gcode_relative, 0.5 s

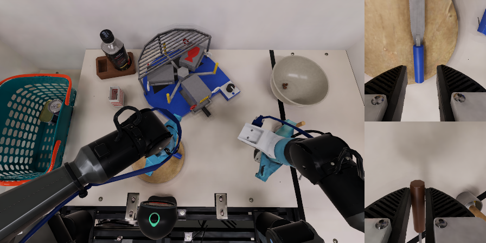R 222 -264 72, 20 -8 -98, 85 -48 21, 16. L 221 17 71, 5 -5 -100, 88 -46 7, 33. Camera 145 -25 588, 30 0 -95, 1 -100 0

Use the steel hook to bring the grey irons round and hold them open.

T1 G91 G1 X-2.6 Y25.4 Z16.6 A0.7 B-17.5 C9.9 S0.0
T2 G91 G1 X0.0 Y0.0 Z0.0 A0.0 B0.0 C0.0 S33.8
